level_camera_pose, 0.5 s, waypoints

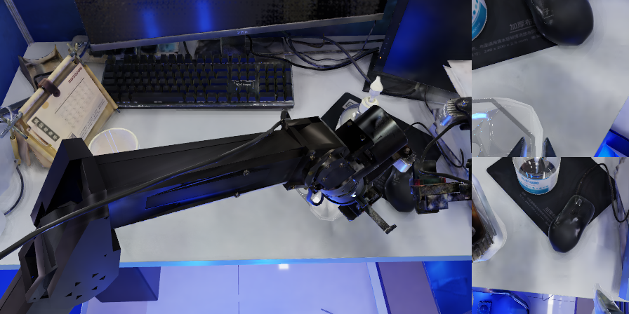R 280 424 263, -5 82 57, 100 0 8, 84. L 190 534 305, 42 86 30, 55 2 -83, 14. Camera 627, 0 81 58, 100 0 0
R570606316495582557600500508084 L547634326542586530555502417014

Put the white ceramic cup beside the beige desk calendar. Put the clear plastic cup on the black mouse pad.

L547633326541586531556504417044
